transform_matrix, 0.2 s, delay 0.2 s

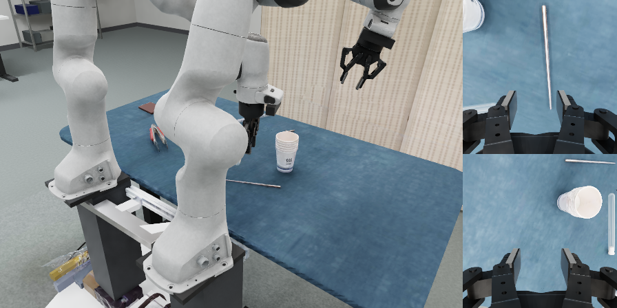R 592 -298 310, -19 24 -95, -44 85 30, 40. L 319 -127 133, 2 3 -100, -91 -41 -3, 40. Camera -465 -772 664, 64 59 -48, 68 -74 0
right matrix: -0.879 -0.438 -0.188 0.592 -0.473 0.848 0.239 -0.298 0.055 0.299 -0.953 0.310; gripper: 0.040
left matrix: 0.411 -0.911 0.024 0.319 -0.911 -0.410 0.032 -0.127 -0.020 -0.035 -0.999 0.133; gripper: 0.040

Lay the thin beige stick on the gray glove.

right matrix: -0.879 -0.437 -0.188 0.592 -0.473 0.848 0.239 -0.298 0.055 0.298 -0.953 0.310
left matrix: 0.477 -0.879 -0.001 0.313 -0.879 -0.477 0.007 -0.143 -0.007 -0.003 -1.000 0.114
